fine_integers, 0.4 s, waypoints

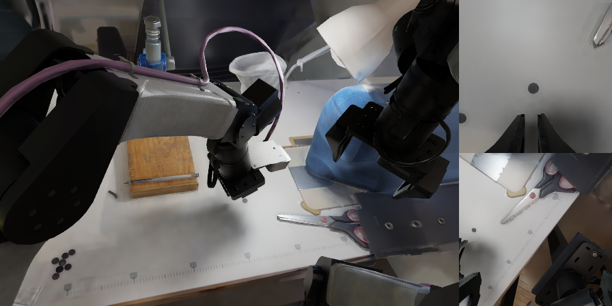R 136 -306 228, 8 -11 -99, -81 -58 1, 89. L 253 -177 51, 7 -30 -95, -98 -21 0, 9. Camera -78 7 563, 62 -27 -74, -25 -96 14
13644,-30637,22751,27311,-13982,1839,8908,25270,-17673,5080,22783,-18313,3585,918

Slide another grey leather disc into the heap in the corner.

13645,-30619,22741,27316,-13977,1822,8958,25722,-18941,3825,23013,-18417,3319,884
